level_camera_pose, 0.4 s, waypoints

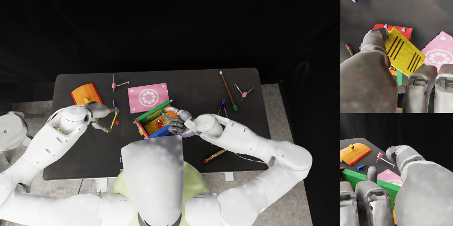R -9 978 350, -85 -18 49, 39 -84 38, 27, tips -41 -75 199, -38 -107 197, -20 -74 103, 1 -77 96, 20 -84 87. L -259 1020 316, 17 98 -12, 22 8 97, 70, tips -54 54 203, -55 139 203, -20 74 102, 0 76 96, 18 82 86. Camera 1217, 1 94 33, 100 -1 0
R498744338415482549539416538027t500500500i500500500m500500500r500500500l500500500 L435755329517598488522508597070t500500500i500500500m500500500r500500500l500500500

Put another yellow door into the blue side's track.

R491742341407478530527405514029 L460744341524596483530510595027
